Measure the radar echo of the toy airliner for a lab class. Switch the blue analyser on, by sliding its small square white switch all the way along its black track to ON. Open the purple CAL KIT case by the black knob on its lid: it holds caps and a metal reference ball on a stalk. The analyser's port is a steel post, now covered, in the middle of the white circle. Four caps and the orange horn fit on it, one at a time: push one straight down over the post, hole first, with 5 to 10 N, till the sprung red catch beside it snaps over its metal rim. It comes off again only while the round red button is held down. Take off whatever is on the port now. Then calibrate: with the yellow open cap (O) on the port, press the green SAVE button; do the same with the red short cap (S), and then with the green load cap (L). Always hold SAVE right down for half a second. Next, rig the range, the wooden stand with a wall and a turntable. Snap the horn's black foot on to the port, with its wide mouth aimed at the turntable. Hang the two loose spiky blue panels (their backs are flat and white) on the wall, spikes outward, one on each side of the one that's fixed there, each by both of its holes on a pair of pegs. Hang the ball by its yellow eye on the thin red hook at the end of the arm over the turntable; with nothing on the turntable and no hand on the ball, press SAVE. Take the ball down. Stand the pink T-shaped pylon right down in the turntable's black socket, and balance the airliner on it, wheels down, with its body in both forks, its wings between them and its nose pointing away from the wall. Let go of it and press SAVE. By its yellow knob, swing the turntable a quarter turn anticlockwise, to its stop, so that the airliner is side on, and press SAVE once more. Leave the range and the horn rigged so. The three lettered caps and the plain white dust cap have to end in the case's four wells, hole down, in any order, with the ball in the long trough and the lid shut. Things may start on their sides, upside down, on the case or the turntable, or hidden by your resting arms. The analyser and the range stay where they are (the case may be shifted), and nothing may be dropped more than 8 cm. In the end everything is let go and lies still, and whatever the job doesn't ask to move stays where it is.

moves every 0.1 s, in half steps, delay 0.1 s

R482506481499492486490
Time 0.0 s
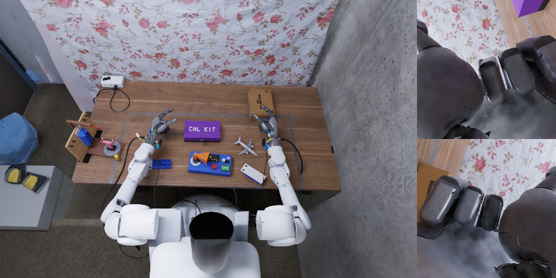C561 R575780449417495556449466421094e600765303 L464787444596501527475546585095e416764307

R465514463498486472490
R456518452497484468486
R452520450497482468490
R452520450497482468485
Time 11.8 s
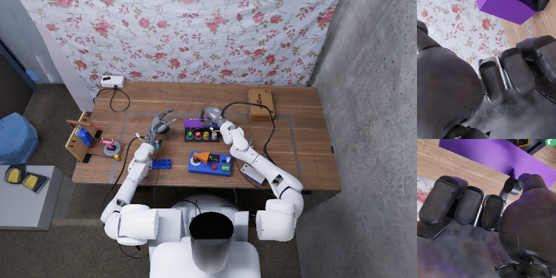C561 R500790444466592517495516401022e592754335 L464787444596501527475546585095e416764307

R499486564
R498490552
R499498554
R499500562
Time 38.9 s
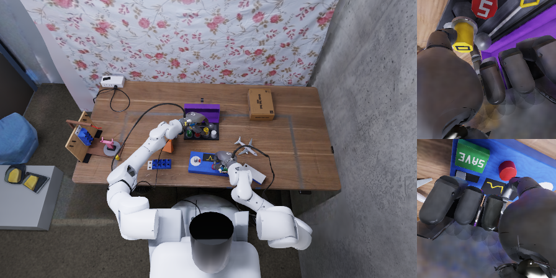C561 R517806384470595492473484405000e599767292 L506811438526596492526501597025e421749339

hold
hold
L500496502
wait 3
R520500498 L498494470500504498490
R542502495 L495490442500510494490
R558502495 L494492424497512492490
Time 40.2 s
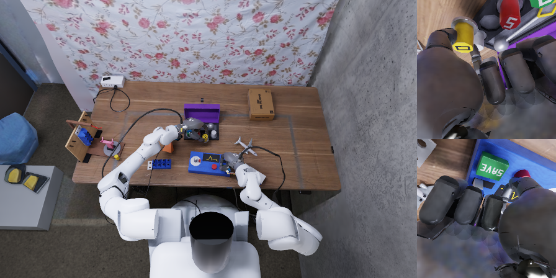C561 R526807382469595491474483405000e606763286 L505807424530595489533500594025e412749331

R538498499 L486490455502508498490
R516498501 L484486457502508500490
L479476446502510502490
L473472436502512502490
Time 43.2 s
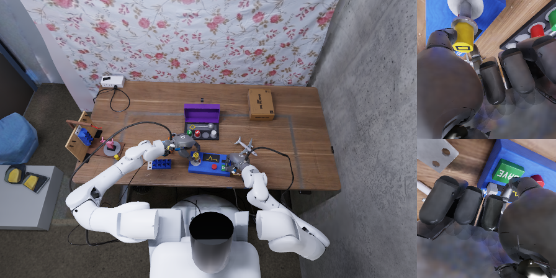C561 R532807382470595492473484405000e610759282 L493801393524596487548500588025e392738312

L502512498
L502506500
hold
hold
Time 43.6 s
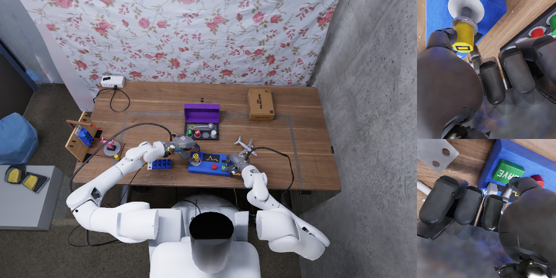C561 R532807382470595492473484405000e610759282 L493803393524596487548500588025e392738312

hold
L502504500
L500508500
L500512500
L500512500
L502514500
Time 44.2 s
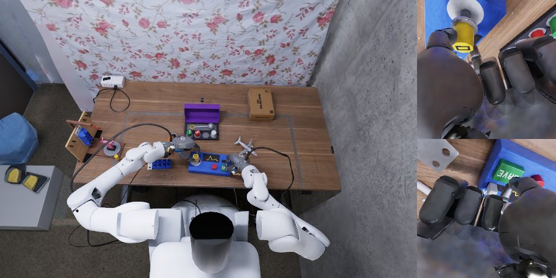C561 R532807382470595492473484405000e610759282 L493804393524596487548500588025e393739312

L502516498
L502510500
L502510500
L502512500
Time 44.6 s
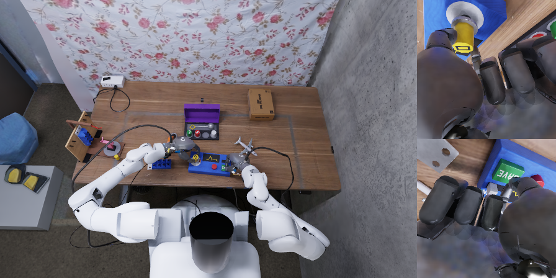C561 R532807382470595492473484405000e610759282 L493807393524596487547500588025e393740312

L502510500
L502512498
L502514498
L502514498
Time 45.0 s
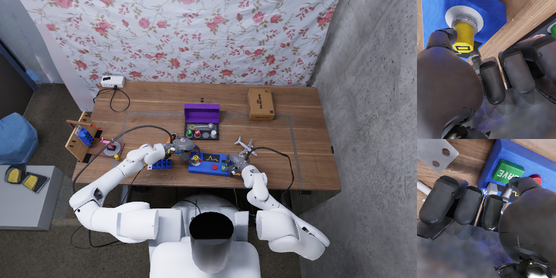C561 R532807382470595492473484405000e610759282 L493808393524596488548500588025e394740312

L504514498
L504514500
L502514500
L500500500
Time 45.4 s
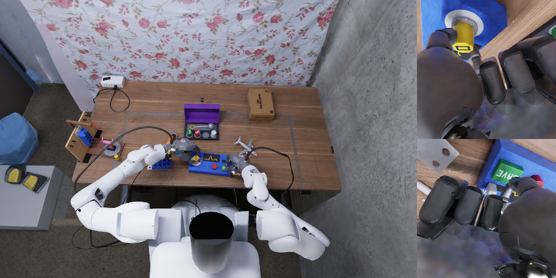C561 R532807382470595492473484405000e610759282 L493810393524596488548499588025e394741312

L500500500500500500490
hold
hold
hold
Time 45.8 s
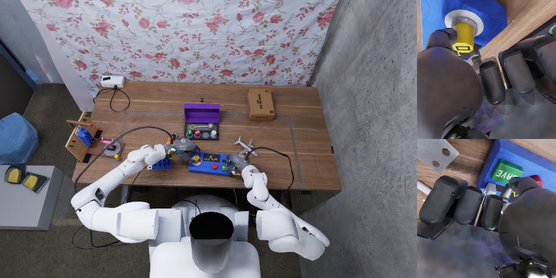C561 R532807382470595492473484405000e610759282 L493810393525596488548499588025e395742313

hold
R500512504 L500504498
R499520506 L500506498
R500526504 L500508498
R498522500 L500508498
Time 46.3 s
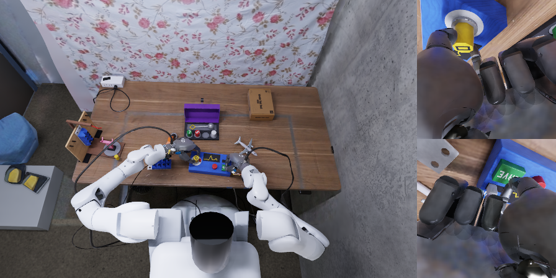C561 R532809382470595493473484405000e610760282 L493810393525596488548498588025e395742313

R500520500 L500508498
R498516498 L500508498
R500516498 L500508498
R500516498 L500508498
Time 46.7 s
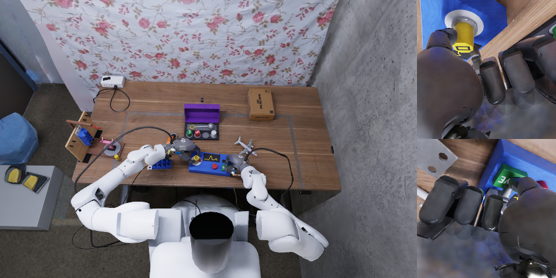C561 R532812383470595493473484405000e609760281 L493810393525596488548498588025e395742313

R500516498 L500508498
R500512498 L500508498
R500508498 L498508498
R500506498 L498508498
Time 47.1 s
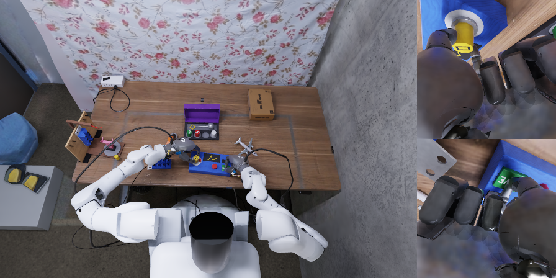C561 R532814383470595493473484405000e609761281 L493810393525596488548498588025e395742313

R500506498 L500508498
R500506498 L500508498
R500504498 L500508498
R500504498 L500508498
R500504498 L498508498
R500506496 L498508498
R500506496 L500508498
R500504498 L500508498
R500504498 L498508498
R478476500 L500508498
R454448502 L500508498
R432460504 L500508498
R432488506 L498508498
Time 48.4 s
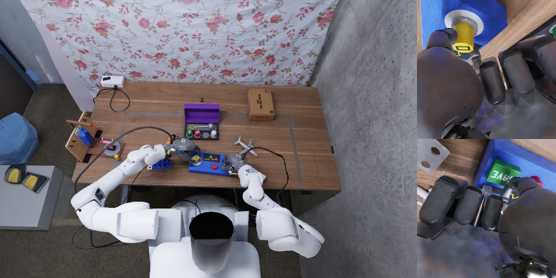C561 R528809383471595492472484405000e606763285 L493810393525596488548498588025e395742313

R446510501 L498508498
R460510501 L500508498
R470506502 L500508498
R484512501 L500508498
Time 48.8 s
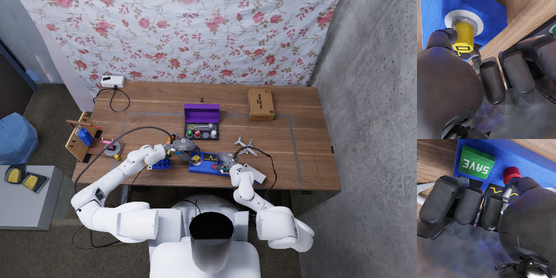C561 R518809384470595492473484405000e600767290 L493810393525596488548498588025e395742313

R496516500 L498508498
R500518500 L498508498
R500510500 L500508498
R500510500 L500508498
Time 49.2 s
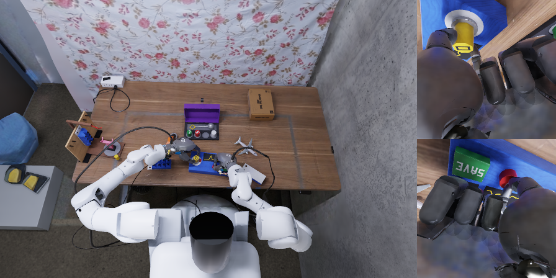C561 R517812384470595492473484405000e599767290 L493810393525596488548498588025e395742313

R500512500 L500508498
R500518498 L498506498
R500516498 L498508498
R498510498 L500508498
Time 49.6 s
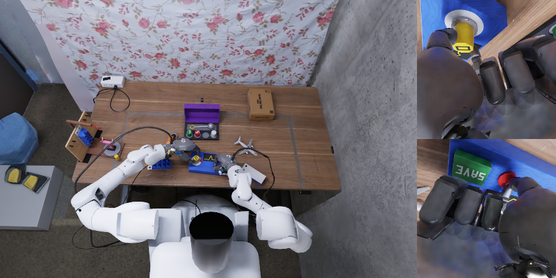C561 R517814384470595493473484405000e599768289 L493810393525596488548498588025e395742313

R498504498 L500508498
R498504498 L498508498
R500504498 L498506498
R500504498 L500506498
R500504498 L500508498
R498504498 L500508498
R500504498 L498508498
R500504498 L498488498
R500504498 L500468498
R500504498 L500452498
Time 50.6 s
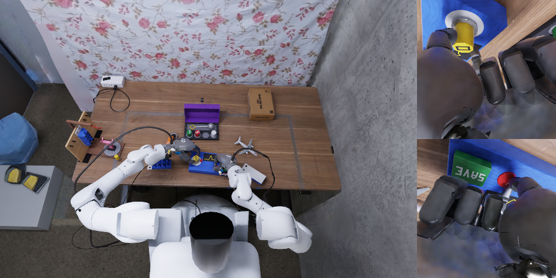C561 R517814385470595493473484405000e599768289 L493810393525596488548499588025e394741312

R500504498 L500446500
R500504498 L508456527500496500490
R500504498 L517466557500492500490
R500504498 L520470569502490500490
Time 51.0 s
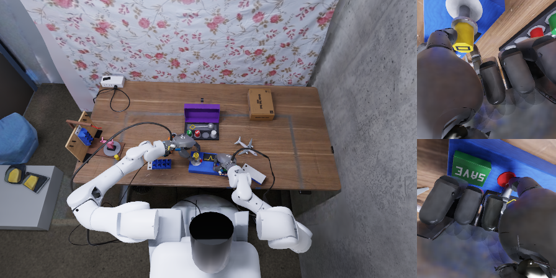C561 R517814384470595493473484405000e599768289 L494802395524596487546500589025e393739314

R500480498 L522478570502490500490
R500454498 L522484572502488500490
R498440500 L520488569502488498490
R520464500 L520494569500490498490
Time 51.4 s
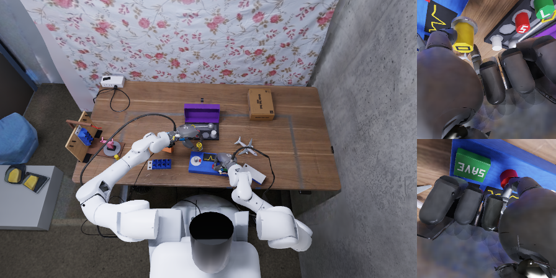C561 R517810384470595492473483405000e600767290 L497798409525596490539500592025e399742321

R542488495 L520502573500490500490
R554500496 L520502569500490500490
R556498495 L520508567500488500490
R558498493 L520518571500488500490
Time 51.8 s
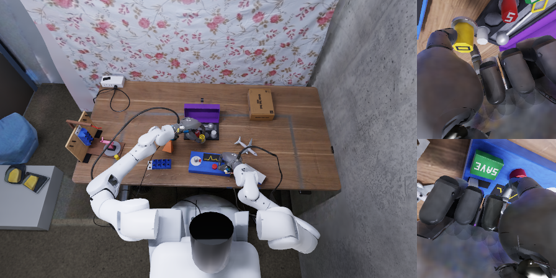C561 R523807383470595491474483405000e605764289 L501799420526596491534500594025e405745327

R556500495 L519518565500490500490
R534498499 L519522559500492500490
R514498503 L514524551500492500490
L513524541500492500490
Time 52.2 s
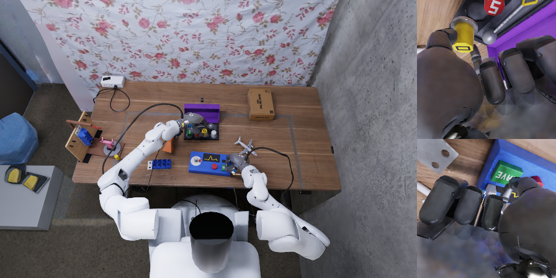C561 R532808381470595492473483405000e611759282 L504804432526596492527500596025e413747334

L511518533
L506508522
L503510512
L502514506
